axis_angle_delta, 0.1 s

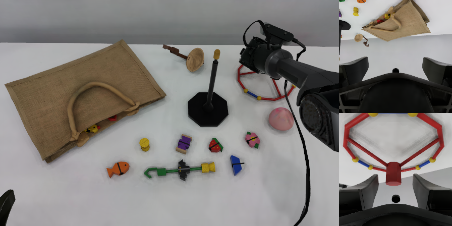R 577 -259 73, 53 -40 -75, 59 80 0, 55. L 112 299 301, 86 -5 -51, 8 100 3, 99. Camera 4 1 698, 54 4 -84, 3 -100 -2

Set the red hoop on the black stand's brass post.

right position: 0.6 -0.8 -0.7; rotation: 0.60 0.77 0.21 0.3; gripper: 5.4
